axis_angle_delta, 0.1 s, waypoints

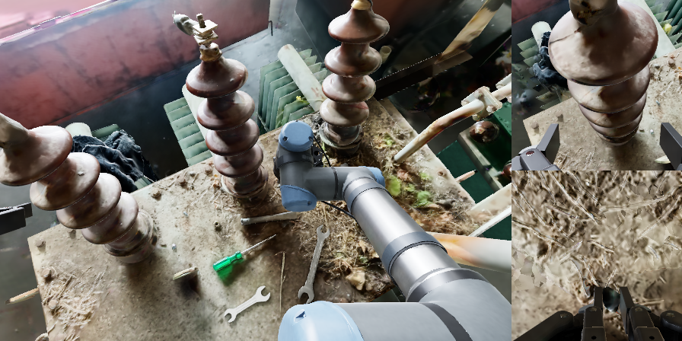R 553 -156 23, 0 -1 -100, -95 -30 1, 17. L 374 345 433, 49 2 -87, 1 -100 -2, 87. Camera 250 -44 857, 39 -3 -92, -4 -100 2

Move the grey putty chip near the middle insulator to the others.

right position: 0.2 0.0 2.0; rotation: -0.08 0.40 0.92 0.1; gripper: 0.0
